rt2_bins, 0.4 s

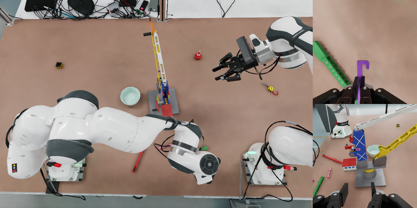R 336 -243 304, -14 80 -58, 99 13 -5, 45. L -21 -137 49, 14 4 -99, -87 48 -10, 8. Camera -124 9 1060, 38 3 -93, 2 -100 -3

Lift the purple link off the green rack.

0 128 128 128 128 128 128 124 128 132 126 122 142 210 255
